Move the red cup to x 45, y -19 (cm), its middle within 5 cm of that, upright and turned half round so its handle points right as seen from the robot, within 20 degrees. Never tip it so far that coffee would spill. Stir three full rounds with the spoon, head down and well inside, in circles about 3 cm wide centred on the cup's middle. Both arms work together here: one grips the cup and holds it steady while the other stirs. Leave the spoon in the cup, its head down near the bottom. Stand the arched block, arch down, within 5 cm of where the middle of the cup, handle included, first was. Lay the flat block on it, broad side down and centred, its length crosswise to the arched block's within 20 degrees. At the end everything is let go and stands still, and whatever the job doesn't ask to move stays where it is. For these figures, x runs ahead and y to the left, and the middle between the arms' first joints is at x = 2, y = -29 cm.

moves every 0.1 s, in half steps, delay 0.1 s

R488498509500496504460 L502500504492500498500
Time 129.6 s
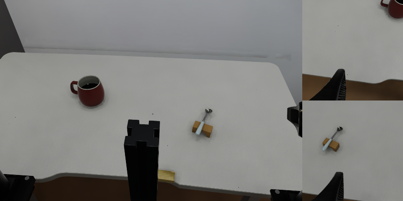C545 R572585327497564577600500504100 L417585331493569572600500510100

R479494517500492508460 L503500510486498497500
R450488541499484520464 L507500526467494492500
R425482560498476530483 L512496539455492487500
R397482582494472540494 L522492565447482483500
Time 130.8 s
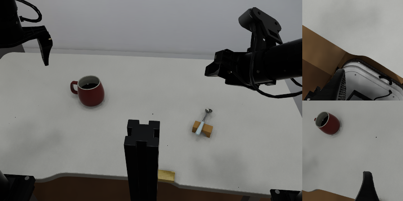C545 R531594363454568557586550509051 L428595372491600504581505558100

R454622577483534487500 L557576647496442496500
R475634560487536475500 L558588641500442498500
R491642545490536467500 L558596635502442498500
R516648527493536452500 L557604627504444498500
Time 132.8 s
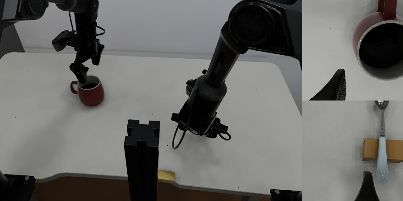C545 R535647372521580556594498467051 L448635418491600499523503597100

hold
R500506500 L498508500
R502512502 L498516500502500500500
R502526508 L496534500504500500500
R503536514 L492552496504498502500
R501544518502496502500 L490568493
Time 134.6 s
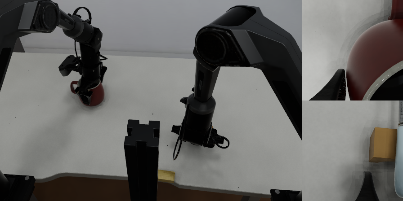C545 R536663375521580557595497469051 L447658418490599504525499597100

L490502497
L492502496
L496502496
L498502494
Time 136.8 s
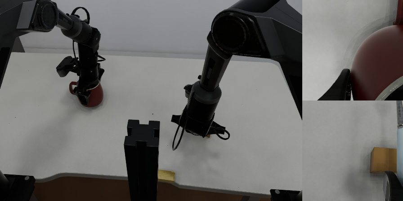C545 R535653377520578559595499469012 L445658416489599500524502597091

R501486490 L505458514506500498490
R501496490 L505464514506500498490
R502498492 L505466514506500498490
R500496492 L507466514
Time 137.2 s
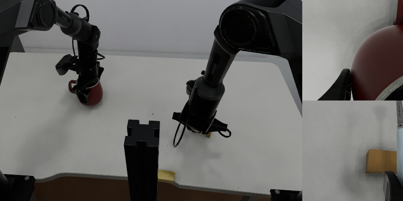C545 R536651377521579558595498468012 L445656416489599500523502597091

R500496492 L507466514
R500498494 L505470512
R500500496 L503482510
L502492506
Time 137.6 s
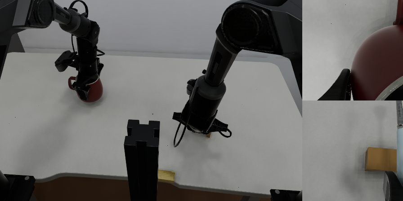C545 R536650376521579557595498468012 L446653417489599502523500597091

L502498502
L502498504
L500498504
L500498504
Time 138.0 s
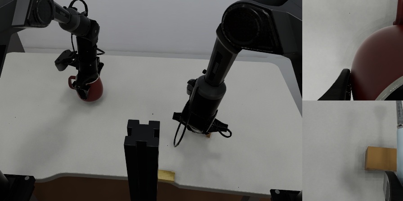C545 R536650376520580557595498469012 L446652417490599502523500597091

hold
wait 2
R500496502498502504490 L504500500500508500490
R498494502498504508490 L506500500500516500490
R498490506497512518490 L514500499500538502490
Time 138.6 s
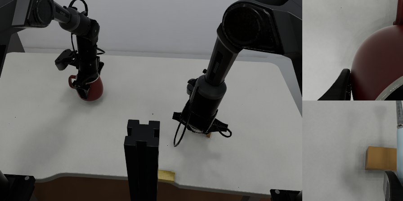C545 R536650376520580557595499468012 L446652417490599502525500597091

R499486510498520526490 L520502497500556502490
R497480514496526534490 L532502494500578502490
R493476516494530540490 L537504490500592504490
R491474519493530545490 L541504490500598504490
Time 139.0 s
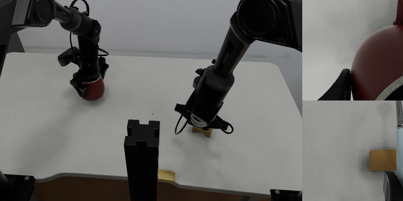C545 R536647377514584553590512458012 L448652417490599504553502584091

R491474519493532546490 L544504491500600504490
R491472519491532547490 L544504491500600502490
R489472519491530545490 L544504491500602502490
R487470521491530545490 L544504491500602502490
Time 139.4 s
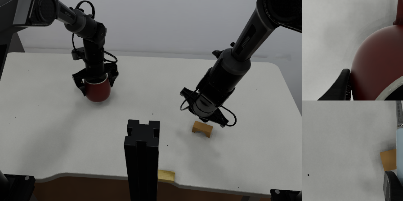C545 R535643380502588547574530440012 L453652416493600507590503544091

R485468523491530547490 L544502491500602502490
R484464527491532547490 L544502491502600502490
R484462531491530547490 L544502491502600502490
R482460533489528547490 L544502491502600502490
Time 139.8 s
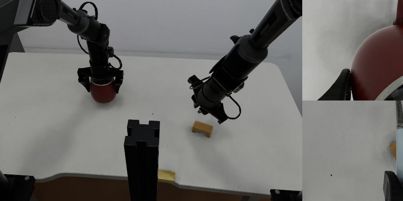C545 R534638382487590542550542425012 L459652415498600508598503482091

R482458533487530547490 L546502491502602502490
R482456533485530547490 L546502493502600502490
R484456531483530547490 L546502493502600502490
R484454531481526547490 L546502493500600502490
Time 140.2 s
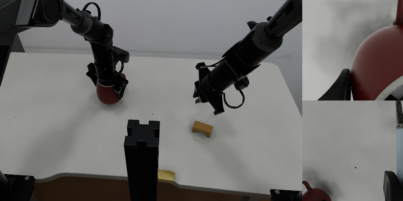C545 R533633386474589539527545415012 L464652414502600507578503438091

R484454531481524545490 L546506491500600502490
R484452533479524545490 L543510489498600502490
R484450533477522545490 L543514485498600504490
R484448533475520546490 L541516486496592504490
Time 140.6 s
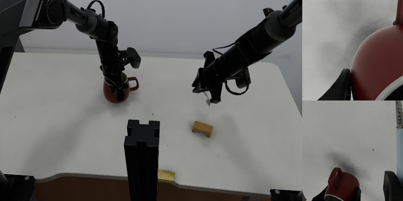C545 R531627390458584534502538408012 L470651414505600504533503406091

R484450531470518544490 L537518486498584502490
R486454529466516544490 L529526488496564502490
R486458527464514542490 L523534489498546500490
R487462525464510538490 L515540489498524500490
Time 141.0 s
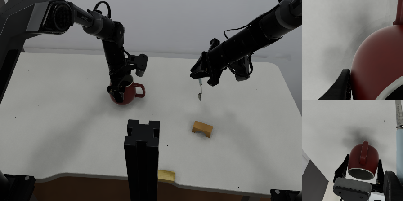C545 R529618396442576528483522404012 L474653413506600501489502401091

R489464523466506534490 L511542489498512500490
R491472517473502526490 L510536491
R495482510479500519490 L510528495
R496492506487500511490 L512518499
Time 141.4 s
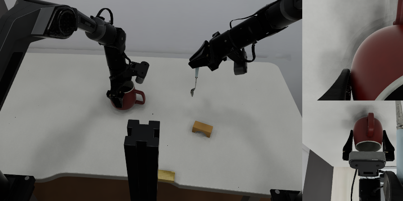C545 R527612399430569519476504403012 L474657412505600499482500402091

R498498502492500504490 L512512499
L510510499
L510510497
L510512497500500498514
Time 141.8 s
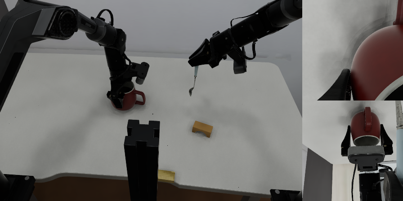C545 R527611400428567518476500403012 L475658412505600499482500402091

L510510497500500498510
L506506498500500498509
L500510492
L495510490
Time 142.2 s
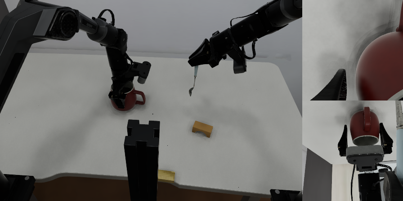C545 R527611400428567517476499403012 L476658413506600501481502402099

L496510492
L496510492
L496508492
L496508492
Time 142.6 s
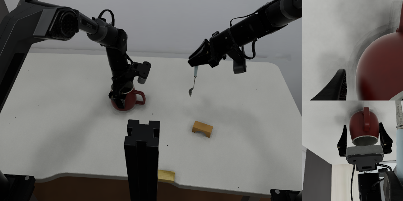C545 R527612400428567516477499403012 L477658413507600501482502402099

L496506492
L498504496
L498504498
hold
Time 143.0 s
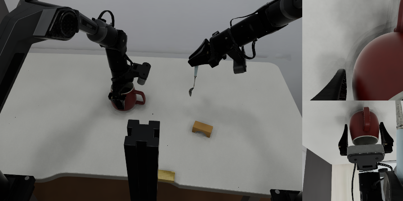C545 R527612400428567517477499403012 L476658412506600500482501402099

hold
L498490498
L498478498
L496448498
L492418498
L486398499506496502500
L480394497514494505500
L468416494528492506500
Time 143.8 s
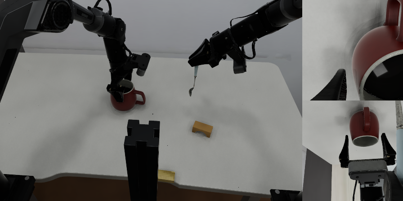C545 R527612400428567517477499403012 L476647412507600501482503402099

L459440492541490508500
L460466496552488497500
L462480500555488489500
L466492504552486471500
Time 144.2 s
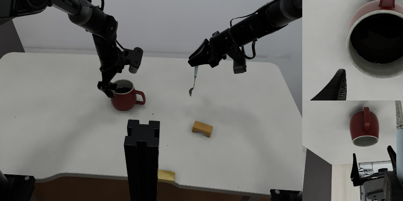C545 R527612400428567517477499403012 L468639408504597524488524404099

L470496506546488459500
L471492520538486460500
L479490521526488464500
L497490510510494467500
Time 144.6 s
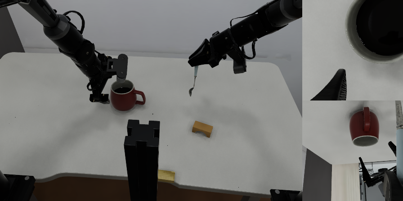C545 R527612400428567517477499403012 L463641408518588543502544410099

L500500500505494452500
L500516492496492430500
L495528490489486414500
L495536490479484407500
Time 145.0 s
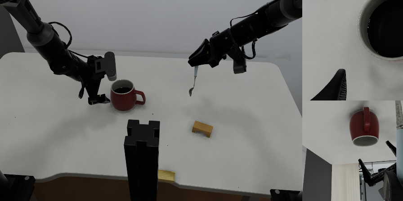C545 R527612400428567517477499403012 L462643408537581546517543411099

L501534490474488403500
L504528492475492409500
L506518496477496417500
L506506498482498439500
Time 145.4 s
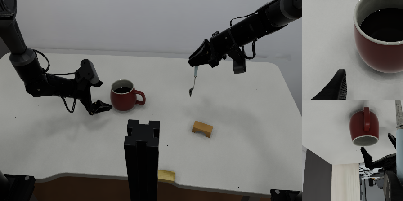C545 R527612400428567517477499403012 L461651406568560541541515410099

L506500500487500455500
L506496500495502474500
L504494502499502486500
L502492502502502494500
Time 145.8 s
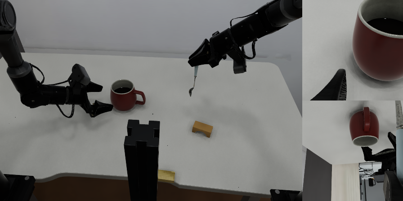C545 R527612400428567517477499403012 L462652406580546539545499411099

L502492502
L502492502
L500492502
L500494502
hold
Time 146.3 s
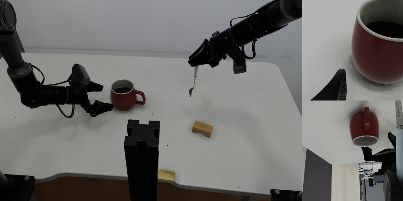C545 R527612400428567517477499403012 L462651406581545539544498410099

hold
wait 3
R486500505 L504502502
R470498508 L506504504
R431496518 L516510507
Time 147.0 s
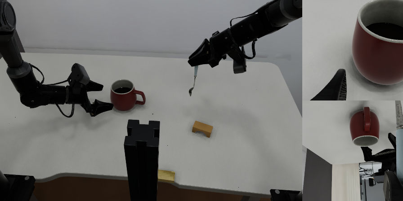C545 R526611401428567516476499403012 L462651407581544539544498410099

R397494528 L523514511
R364492538 L535520516
R344490543 L539522520
R334488546 L541522522
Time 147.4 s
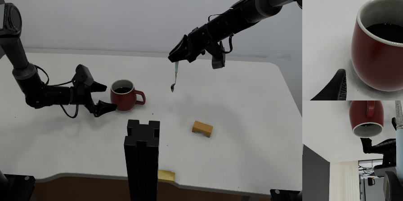C545 R510611405428567516478499403012 L466654408582543538543498410099

R332490546 L539524522
R348490543 L535522520
R364492538 L531522518
R402494530 L525516515
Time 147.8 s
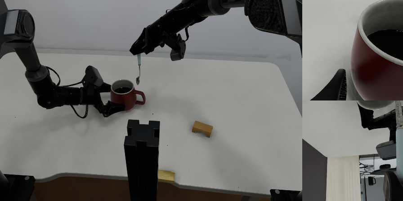C545 R482610412428568515478499402012 L472657411582543538543498410099

R431496520 L517514511
R465498510 L508510508
R484498503 L504506506
R492496498 L502504504
